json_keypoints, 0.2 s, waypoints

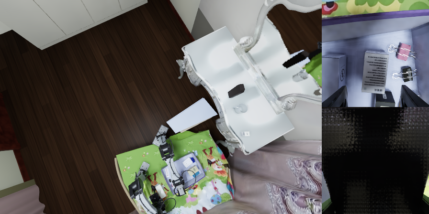R 224 -306 178, -2 0 -100, -55 -84 1, 73. L 325 -99 121, 24 -22 -94, -68 -73 0, 55. Camera 1 203 1585, -8 16 -98, 89 45 0
{"right": {"points": [226.2, -306.6, 298.3, 249.5, -267.3, 178.0, 198.4, -345.1, 178.7]}, "left": {"points": [296.1, -72.7, 233.9, 299.6, -127.0, 120.5, 350.5, -71.8, 120.6]}}

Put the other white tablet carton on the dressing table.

{"right": {"points": [226.3, -306.6, 298.0, 248.9, -268.6, 177.7, 199.4, -343.9, 178.4]}, "left": {"points": [300.6, -79.5, 225.8, 304.7, -134.1, 112.6, 355.5, -78.5, 112.7]}}
